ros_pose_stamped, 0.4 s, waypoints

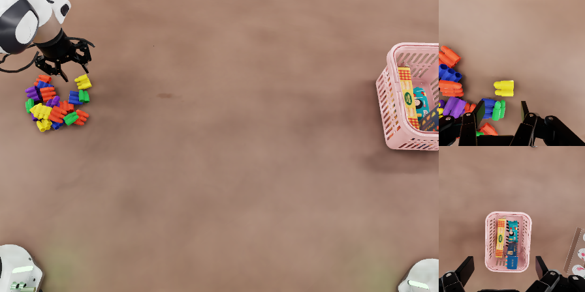R 564 -544 459, -1 -2 -100, 6 -100 2, 91. L 544 430 77, 0 -4 -100, 44 -90 3, 58. Camera -2 0 892, 38 1 -93, 3 -100 0
right_pose: {position: {x: 0.5644, y: -0.5441, z: 0.4589}, orientation: {x: 1.000, y: 0.029, z: -0.005, w: 0.010}}
right_gripper: {position: 0.0908}
left_pose: {position: {x: 0.5443, y: 0.4298, z: 0.0772}, orientation: {x: 0.975, y: 0.223, z: -0.003, w: 0.018}}
left_gripper: {position: 0.0584}

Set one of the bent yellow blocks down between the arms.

left_pose: {position: {x: 0.5545, y: 0.4343, z: 0.0626}, orientation: {x: 0.976, y: 0.217, z: -0.001, w: 0.000}}
left_gripper: {position: 0.0587}
